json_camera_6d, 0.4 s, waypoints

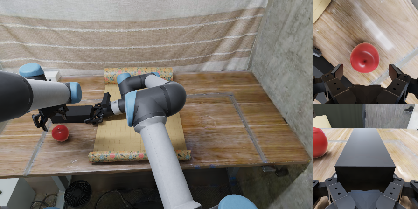R -370 62 1136, -94 27 19, -4 -66 75, 74. L -464 89 968, 0 75 66, -65 50 -57, 85. Camera 817, 0 -75 -67
{"right": {"position": [-0.370, 0.062, 1.136], "rotation": [-0.325, -0.700, -0.636, -0.037, -0.663, 0.748], "gripper": 0.074}, "left": {"position": [-0.464, 0.089, 0.968], "rotation": [0.758, 0.432, -0.489, -0.653, 0.501, -0.568], "gripper": 0.085}}

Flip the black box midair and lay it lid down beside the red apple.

{"right": {"position": [-0.370, 0.062, 1.136], "rotation": [-0.324, -0.699, -0.637, -0.038, -0.663, 0.747], "gripper": 0.085}, "left": {"position": [-0.464, 0.092, 0.972], "rotation": [0.758, 0.432, -0.489, -0.653, 0.501, -0.568], "gripper": 0.085}}
